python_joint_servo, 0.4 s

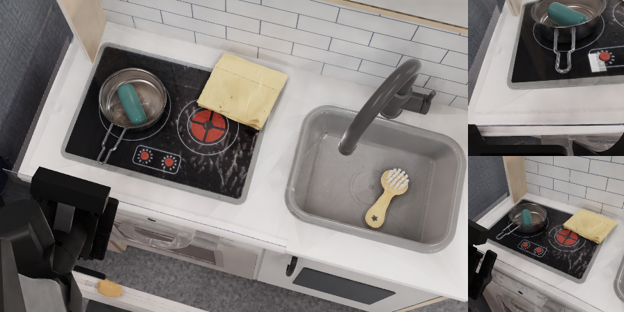R joints 34 95 5 49 19 29, 236 118 -38, 77 13 -62, 2 -98 -18, 60. Camera 97 -156 841, 31 9 -95, 27 -96 0
arm.servo_j([0.599, 1.661, 0.095, 0.847, 0.339, 0.510])
arm.gripper.move(0.060)

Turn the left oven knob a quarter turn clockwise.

arm.servo_j([0.788, 1.387, 0.275, 0.155, 0.603, 0.573])
